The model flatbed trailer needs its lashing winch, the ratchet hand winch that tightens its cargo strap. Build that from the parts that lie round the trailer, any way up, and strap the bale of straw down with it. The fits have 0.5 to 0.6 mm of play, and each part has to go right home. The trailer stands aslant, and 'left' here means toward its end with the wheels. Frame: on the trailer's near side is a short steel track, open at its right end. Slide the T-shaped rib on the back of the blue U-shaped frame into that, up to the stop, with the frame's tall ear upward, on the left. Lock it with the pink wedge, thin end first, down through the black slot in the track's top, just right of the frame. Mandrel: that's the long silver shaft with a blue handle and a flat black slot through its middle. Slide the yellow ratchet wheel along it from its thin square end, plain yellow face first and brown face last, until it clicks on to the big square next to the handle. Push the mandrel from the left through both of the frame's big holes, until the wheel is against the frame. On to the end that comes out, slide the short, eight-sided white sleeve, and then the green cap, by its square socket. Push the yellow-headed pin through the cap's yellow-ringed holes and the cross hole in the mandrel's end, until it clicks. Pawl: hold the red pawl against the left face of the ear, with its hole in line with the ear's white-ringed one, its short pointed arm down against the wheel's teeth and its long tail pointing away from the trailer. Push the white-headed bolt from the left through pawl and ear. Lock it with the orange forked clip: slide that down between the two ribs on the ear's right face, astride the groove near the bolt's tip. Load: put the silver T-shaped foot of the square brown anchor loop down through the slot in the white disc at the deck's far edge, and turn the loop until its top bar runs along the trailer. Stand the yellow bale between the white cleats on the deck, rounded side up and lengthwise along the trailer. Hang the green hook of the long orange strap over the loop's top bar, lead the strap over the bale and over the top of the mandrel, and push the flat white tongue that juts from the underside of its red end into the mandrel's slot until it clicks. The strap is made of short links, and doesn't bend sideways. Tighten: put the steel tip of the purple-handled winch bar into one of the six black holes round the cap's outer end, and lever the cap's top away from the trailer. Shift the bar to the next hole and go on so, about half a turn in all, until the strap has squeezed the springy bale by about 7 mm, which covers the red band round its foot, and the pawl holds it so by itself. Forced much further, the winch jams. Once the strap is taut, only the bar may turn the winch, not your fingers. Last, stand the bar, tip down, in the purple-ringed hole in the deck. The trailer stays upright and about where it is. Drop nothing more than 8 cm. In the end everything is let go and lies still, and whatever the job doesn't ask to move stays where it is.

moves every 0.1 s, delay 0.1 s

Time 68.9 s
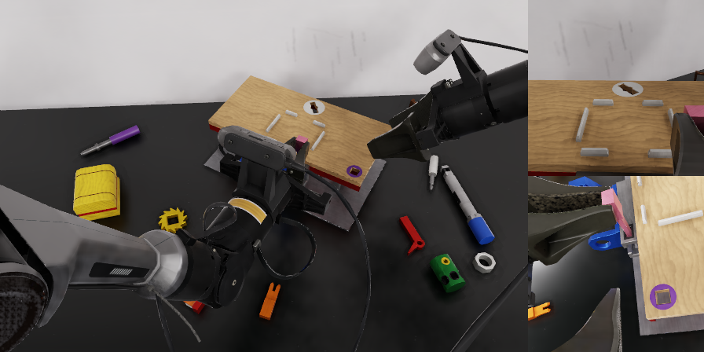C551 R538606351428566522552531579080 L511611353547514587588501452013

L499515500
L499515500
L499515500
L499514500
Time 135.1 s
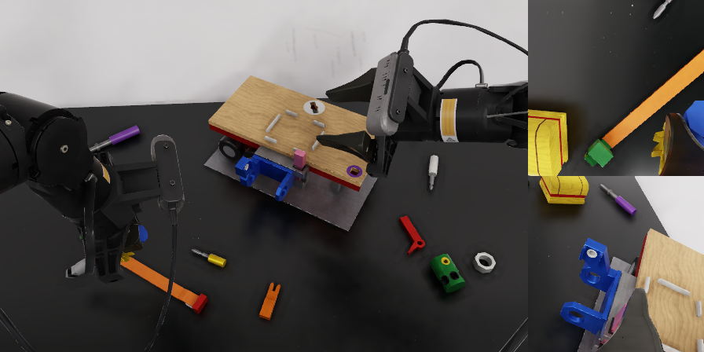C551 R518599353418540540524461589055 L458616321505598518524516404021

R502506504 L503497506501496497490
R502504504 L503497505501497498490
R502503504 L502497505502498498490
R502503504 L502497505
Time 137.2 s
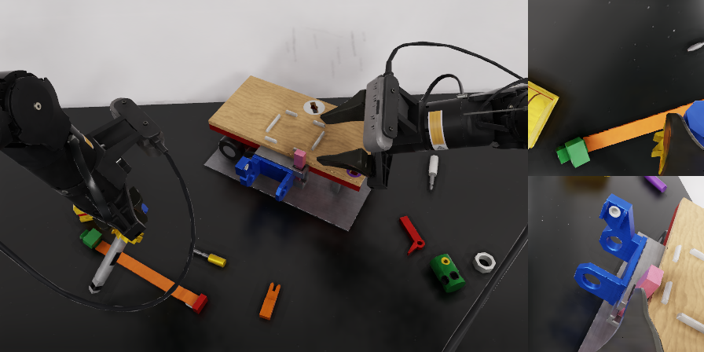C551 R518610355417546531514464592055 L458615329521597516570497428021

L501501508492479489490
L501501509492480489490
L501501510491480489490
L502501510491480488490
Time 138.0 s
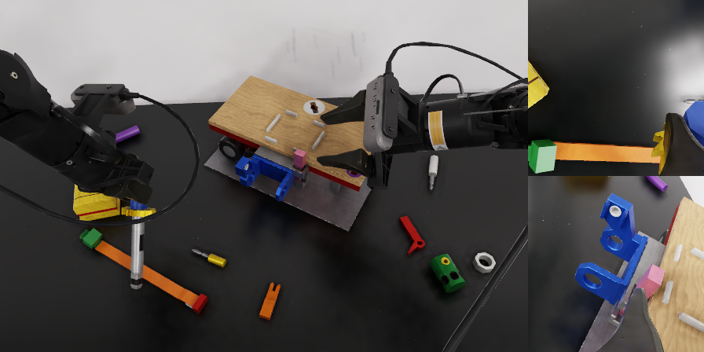C551 R518610355417546531514464592055 L458616338536592516590470470021

L502501514490481487490
L501501514490481487490
L501501514490482487490
L501501515490482487490
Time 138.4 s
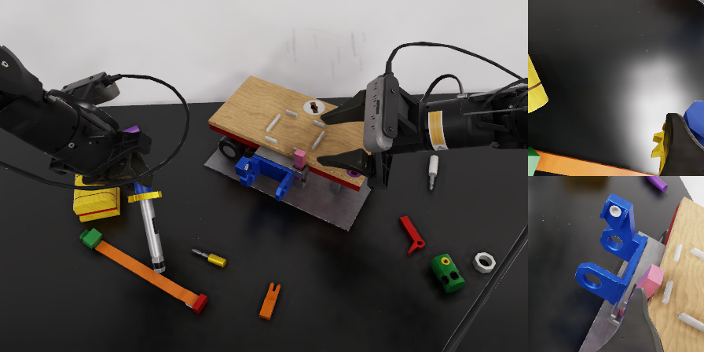C551 R518610355417546531514464592055 L457616344544588517590456494021

L501501516490482487490
L501501516490482486490
L501501517489483486490
L501501517489483485490
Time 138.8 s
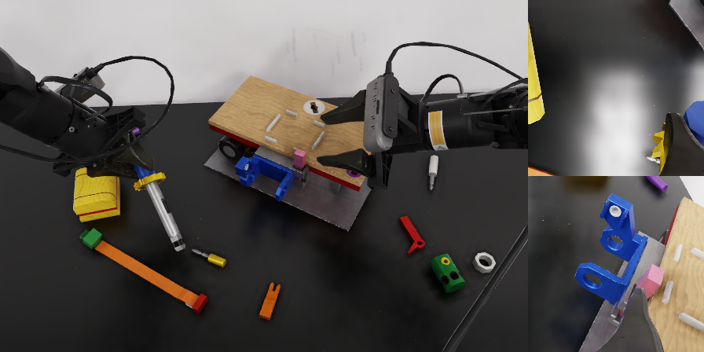C551 R518610355417546531514464592055 L457617351552583519582445517021

L500502518489483485490
L499502518489483485490
L499502518489484485490
L499502517490485485490
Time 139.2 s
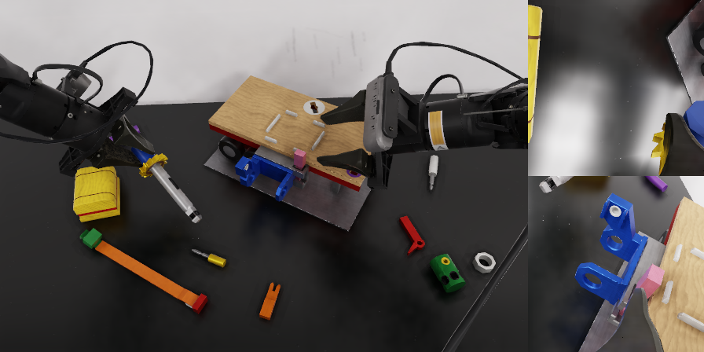C551 R518610355417546531514464592055 L455619359559578523567437539021

L500503516490487486490
L500503515491488486490
L501503513491489487490
L501503512491490488490
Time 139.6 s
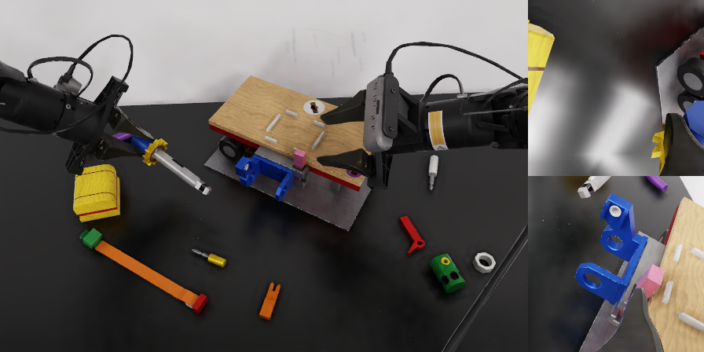C551 R518610355417546531514464592055 L454621365565572526551434555021

L503504510492492489490
L506505509494494491490
L511507507496497493490
L515508505497499495490
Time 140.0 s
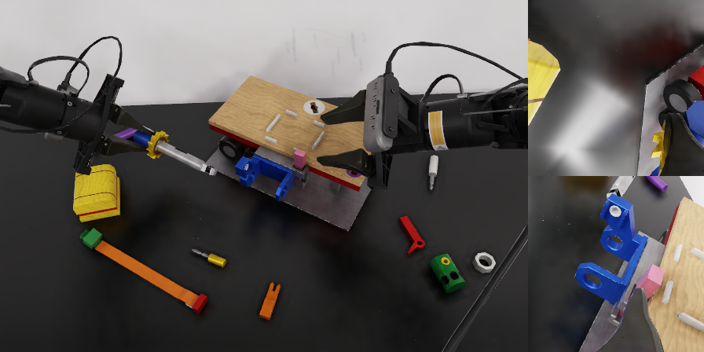C551 R518610355417546531514464592055 L454624369568568528539434565021

L514507504498500496490
L515506502
L515504501
L514503501
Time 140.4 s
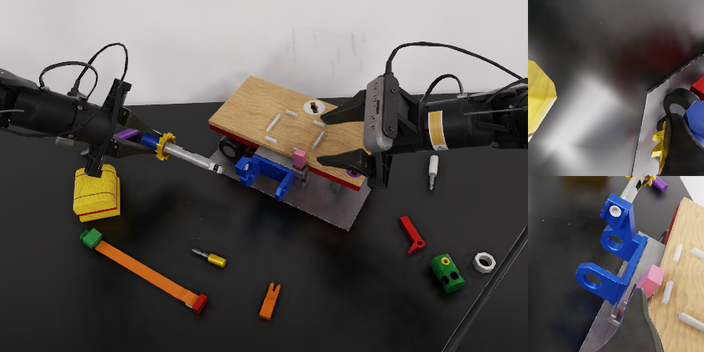C551 R518610355417546531514464592055 L457627371569567527537435566021

L513503501
L512502500
L512502500
L512502500
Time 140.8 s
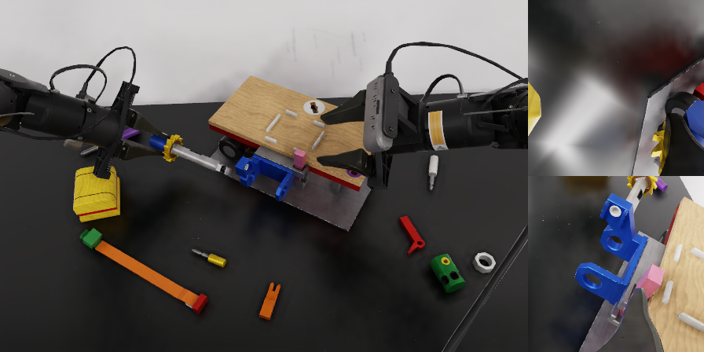C551 R518610355417546531514464592055 L459628371569567527537435566021

L510501499
L509500499
L507498499
L507497498
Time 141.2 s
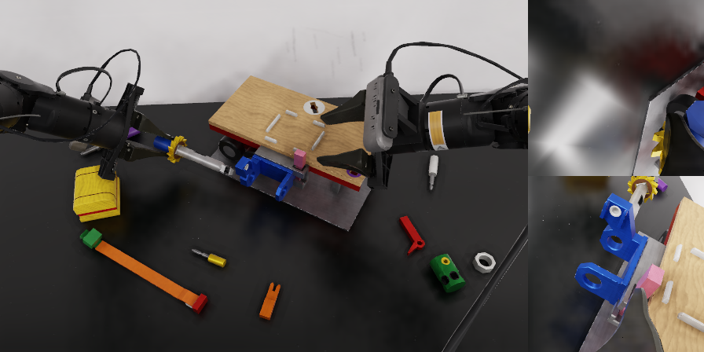C551 R518610355417546531514464592055 L460629372569567527536435567021

L506497498
L507497498
L506498498
L504498498
L502498498
L501499498
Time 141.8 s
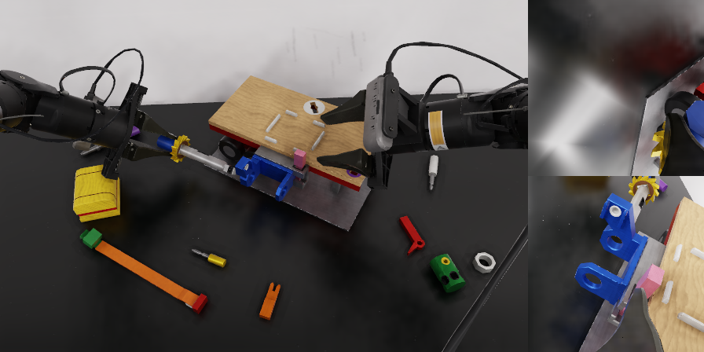C551 R518610355417546531514464592055 L461629372570566527537434566021

hold
hold
hold
hold
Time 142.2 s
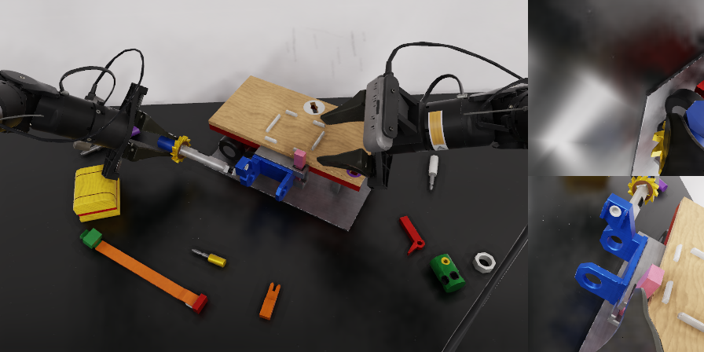C551 R518610355417546531514464592055 L461629371570566526537434566021

hold
L502498499500501500490
L505497499500502499490
L505497499
L507497499500503499490
L508497499500503499490
L506498500
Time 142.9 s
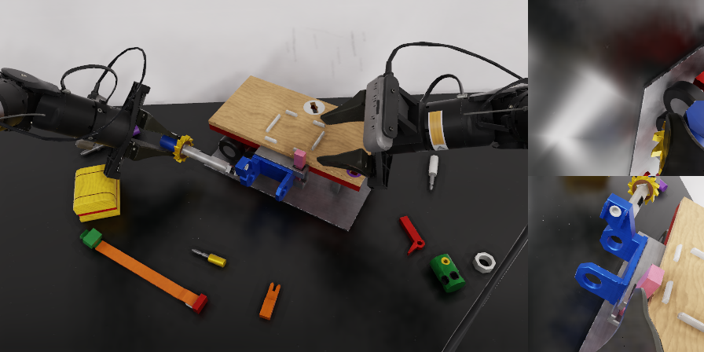C551 R518610355417546531514464592055 L463628371572565525538434565021

L504500500
L501502500
L500503500
L501503500
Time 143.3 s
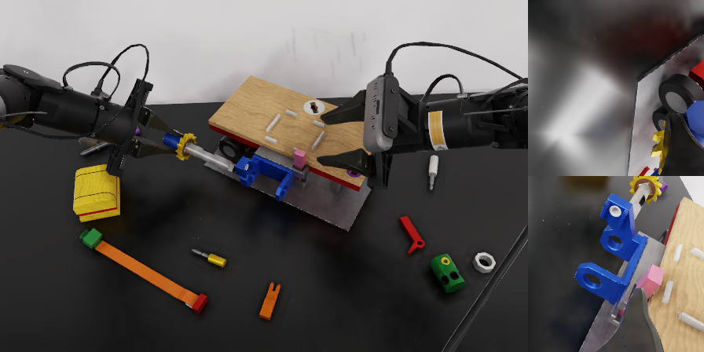C551 R518610355417546531514464592055 L464627371572565524538433564021

L500503500
L500502500
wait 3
L501500499
L502500499
L503500498
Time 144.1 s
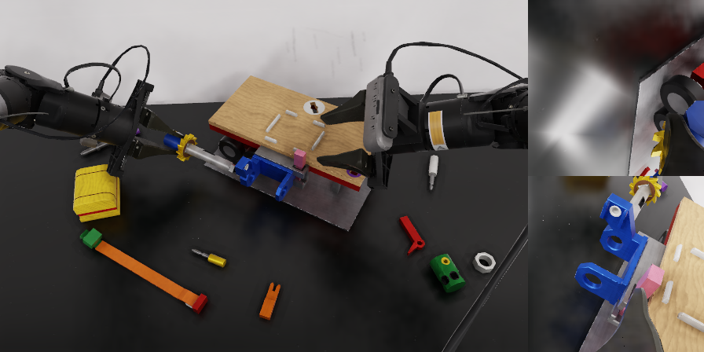C551 R518610355417546531514464592055 L464627371572565524539434564021

L504500498
L505500497
L506501496
L507500496
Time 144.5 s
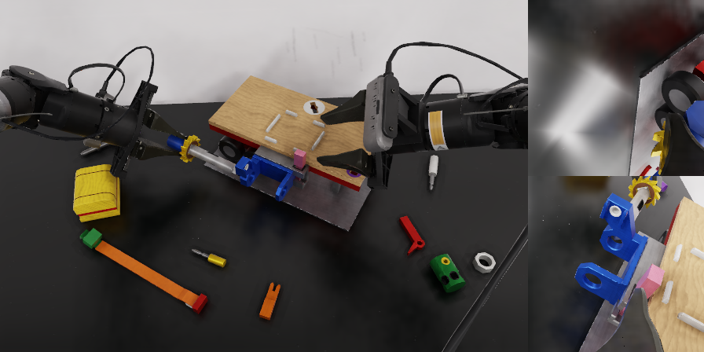C551 R518610355417546531514464592055 L466628370573565523539434565021

L508499495
L507498495
L506498496501500500490
L506498496
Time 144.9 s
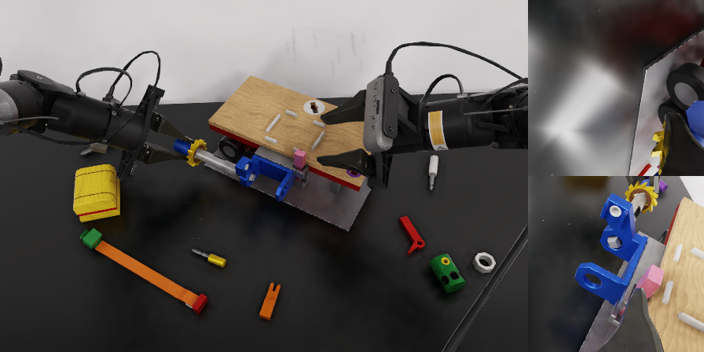C551 R518610355417546531514464592055 L469628368573565522538435565021

L506498496
L506497496
L507497495
L506498495
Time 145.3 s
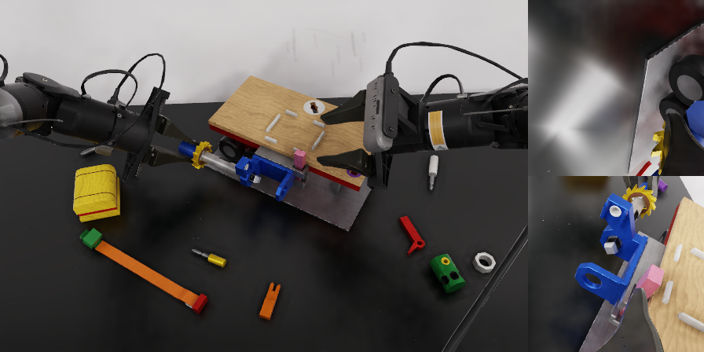C551 R518610355417546531514464592055 L471628367573565522538435566021

L506498495
L506498495
L506498496
L506498495
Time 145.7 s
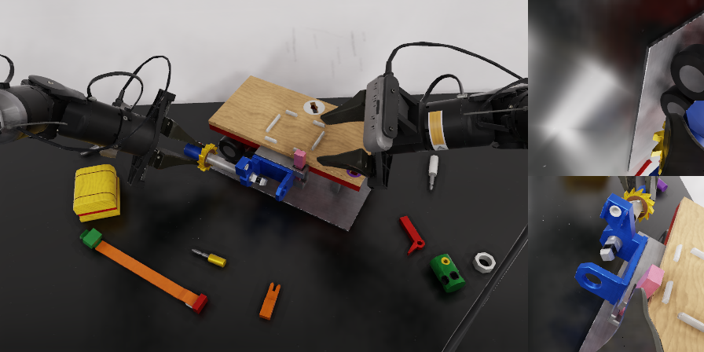C551 R518610355417546531514464592055 L473628366573564522538435566021

L506498495
L506498495
L506498495
L506498495
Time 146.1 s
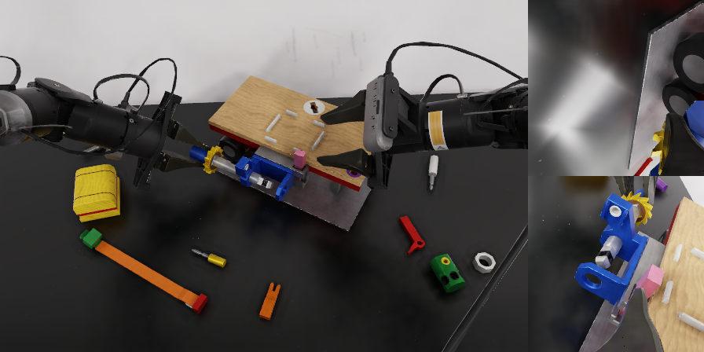C551 R518610355417546531514464592055 L475628364573564522538435565021

L506498496
L506498495
L506498495
L506499496
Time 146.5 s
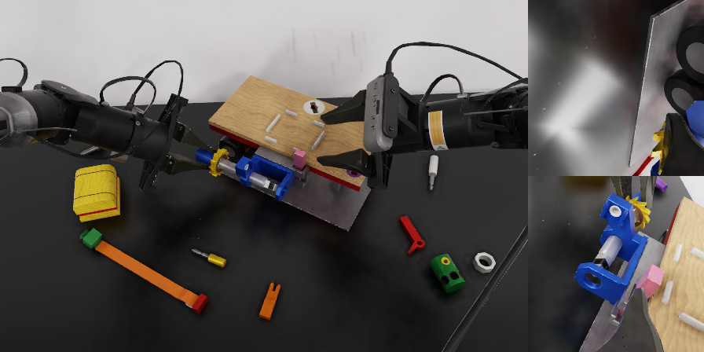C551 R518610355417546531514464592055 L478628363573565522538435565021

L506498495
L506498495
L505498496
L505499496
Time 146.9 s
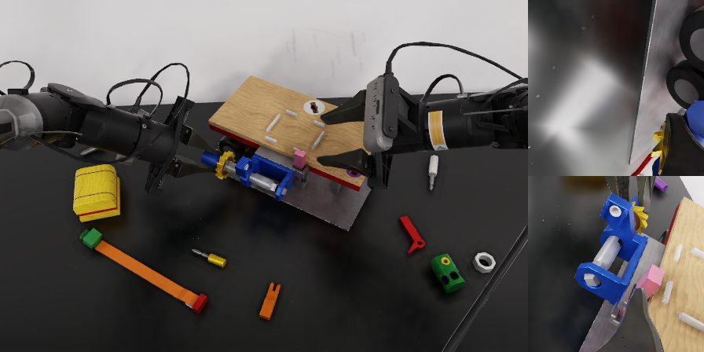C551 R518610355417546531514464592055 L480628361573565522538435565021

L506499495
L505499496
L506499496
L506499495
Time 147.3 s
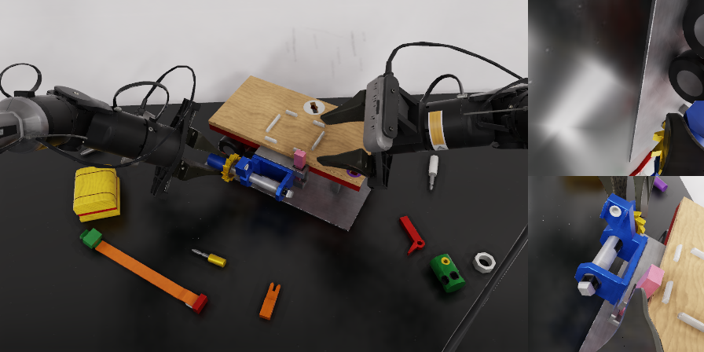C551 R518610355417546531514464592055 L483628360573564522538434565021

L505499496
L505499496
L507499495
L507499494
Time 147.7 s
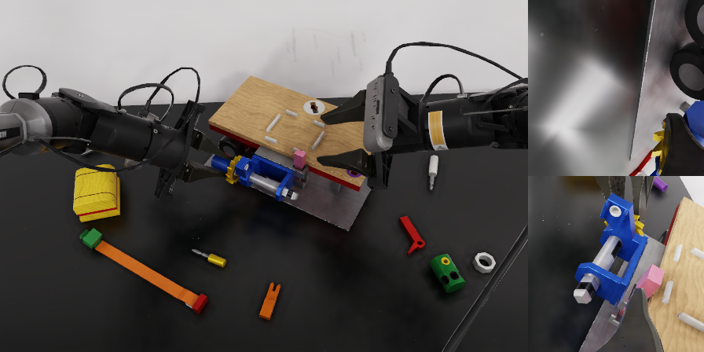C551 R518610355417546531514464592055 L484628359573565522538434565021

L507499494
L507499495
L505499496
L502499497
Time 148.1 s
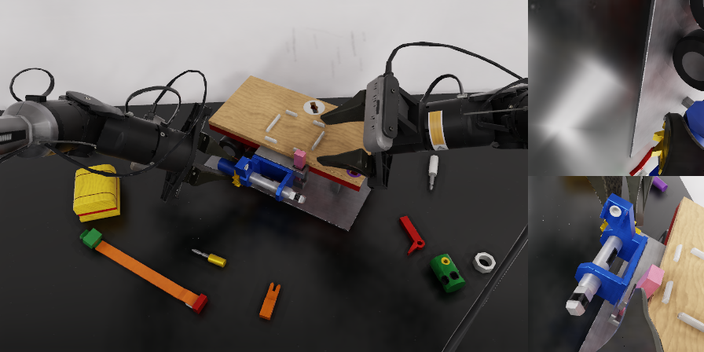C551 R518610355417546531514464592055 L486628358573565522538434565021

L501499498
L501499498
L501499498
L501499498
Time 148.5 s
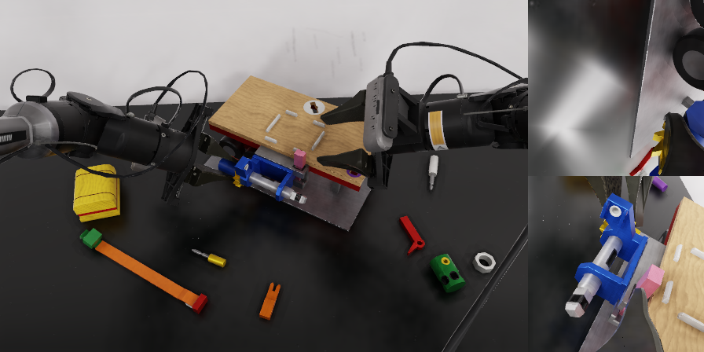C551 R518610355417546531514464592055 L486628358573565523538434565021

L501499498
hold
hold
hold
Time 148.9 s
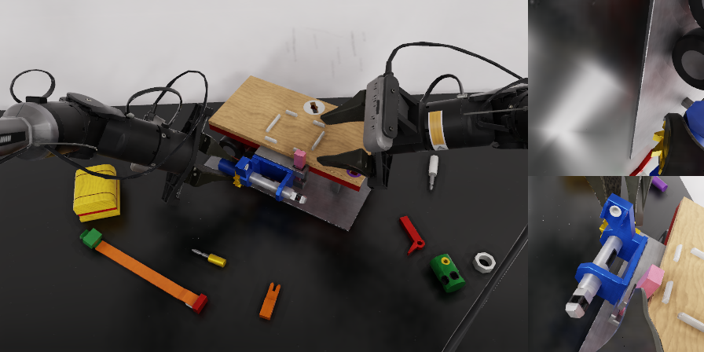C551 R518610355417546531514464592055 L486628358572565524538434565021

hold
L506499494498503498490
L511498488497505497490
L511498489497505497490
L515497485497506496490
L518496482496507495490
L518496482496507495490
L518496482496507496490
L518496482496507496490
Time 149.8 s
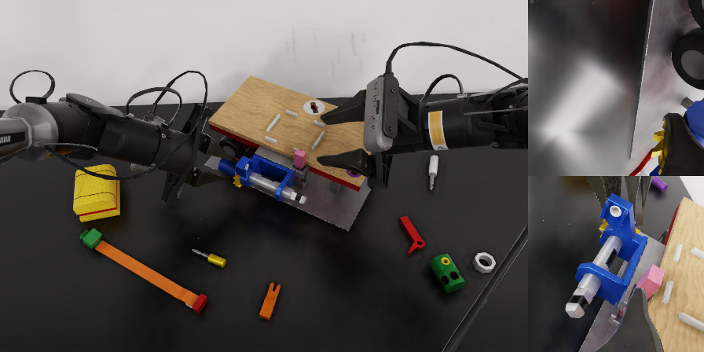C551 R518610355417546531514464592055 L486628358572565524538434565021

L518496482496507496490
L518496482496507496490
L516497484496506496490
L514497487497505497490
L512498489497505497490
L510498491498504498490
L508498493498503498490
L508499493498503499490
L508498493498503498490
L508498493498503498490
L508499493498503498490
L508499493498503498490
L508499493498503498490
L508499493498503499490
L507499493498503499490
L507498494499503499490
L508499493496503500490
L509499493494503501490
L509499493489503504490
L508499493485503506490
L508499493481503508490
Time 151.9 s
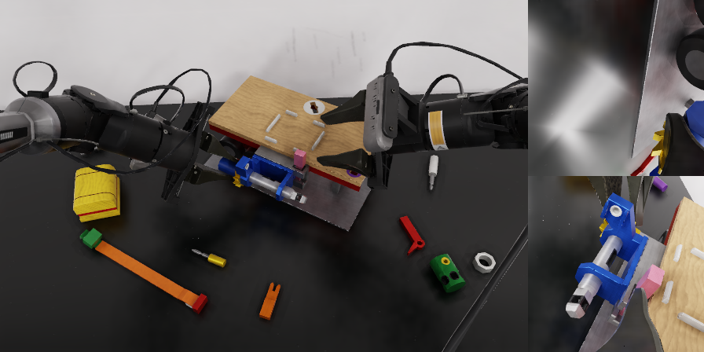C551 R518610355417546531514464592055 L486628358569570519541441570021

L508499494480502510490
L507499494479502510490
L507499494480501510490
L507499494484501507490
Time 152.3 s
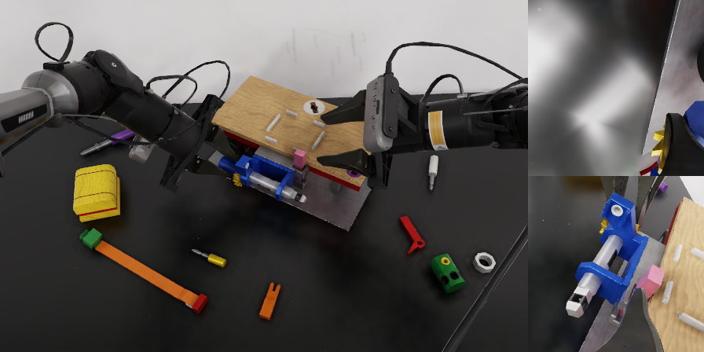C551 R518610355417546531514464592055 L486628357560580502547462579021

L507499495488501505490
L507499495492501502490
L507499495495501500490
L507499496
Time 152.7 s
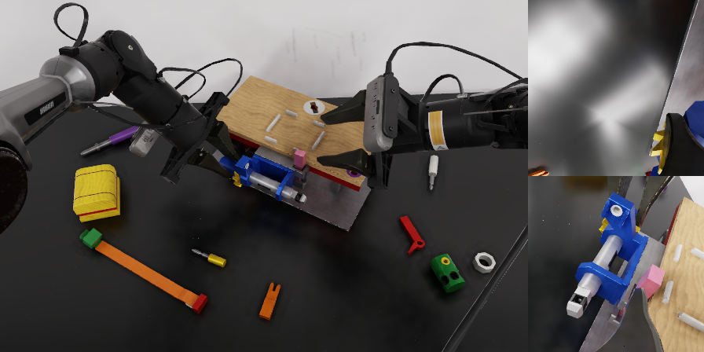C551 R518610355417546531514464592055 L486628357556583495549472583021

L507498496
L507498496
L507499496
L507498496
L507498496
R499495496502500499480 L507499496
